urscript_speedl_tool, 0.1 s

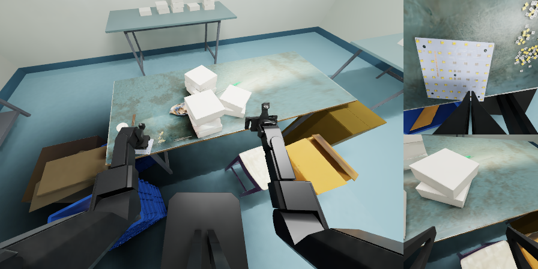R 296 513 395, 10 52 85, 99 -13 -3, 99. L -326 642 280, -1 100 1, 100 1 3, 2. Base. Camera 672, 0 87 50, 100 0 0

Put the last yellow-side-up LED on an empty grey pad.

speedl(in_tool([0.000, 0.000, 0.000, 0.00, 0.00, 0.00]), a=5) # right
rq_move(3) # right
speedl(in_tool([-0.015, 0.008, 0.012, -0.01, -0.03, 0.00]), a=5) # left
rq_move(255) # left
set_base([0.000, 0.000, 0.00])
